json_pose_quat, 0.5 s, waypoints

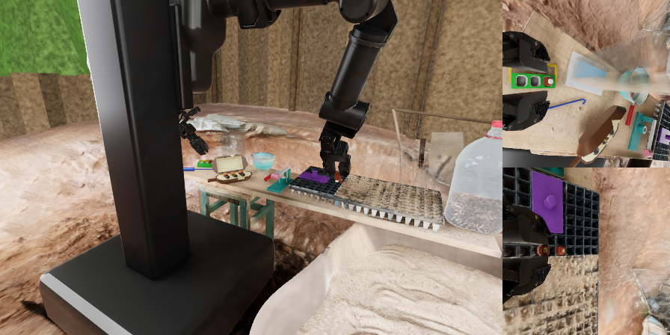R 273 -453 106, 64 -1 -76, -2 -100 0, 19. L 316 224 82, 24 -60 -77, -93 -38 0, 31. Camera -701 -649 447, 82 48 -32, 51 -86 0
{"right": {"position": [0.273, -0.453, 0.106], "rotation": [0.002, 0.939, -0.012, 0.343], "gripper": 0.019}, "left": {"position": [0.316, 0.224, 0.082], "rotation": [0.191, 0.779, -0.525, 0.283], "gripper": 0.031}}

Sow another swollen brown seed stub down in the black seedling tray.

{"right": {"position": [0.273, -0.453, 0.084], "rotation": [0.001, 0.939, -0.014, 0.343], "gripper": 0.000}, "left": {"position": [0.320, 0.212, 0.057], "rotation": [0.192, 0.780, -0.524, 0.284], "gripper": 0.032}}
